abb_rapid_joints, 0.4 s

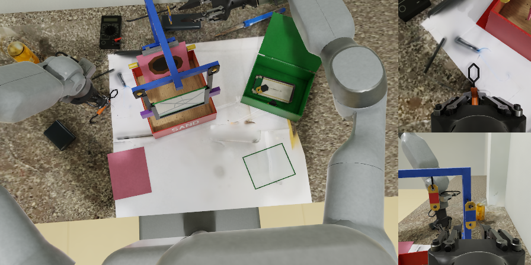R joints 20 70 -83 23 96 17 -88, 646 4 277, -10 96 -24, 99 10 -1, 36. L joints -44 -56 127 -81 -105 28 9, 508 282 17, 13 -11 -98, -62 -79 0, 11. Camera 129 1 1044, 24 -2 -97, -7 -100 0
T_ROB_R: MoveAbsJ [19.8,70.2,-83.0,23.4,95.6,16.8,-87.5], vmax, fine, tool0;
T_ROB_R: g_MoveTo 35.6;
T_ROB_L: MoveAbsJ [-44.2,-56.4,126.7,-81.4,-105.0,27.7,8.8], vmax, fine, tool0;
T_ROB_L: g_MoveTo 11.4;

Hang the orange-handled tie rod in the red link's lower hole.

T_ROB_R: g_MoveTo 36.3;
T_ROB_L: MoveAbsJ [-48.3,-56.4,128.5,-83.7,-105.8,28.4,9.5], vmax, fine, tool0;
T_ROB_L: g_MoveTo 0.0;
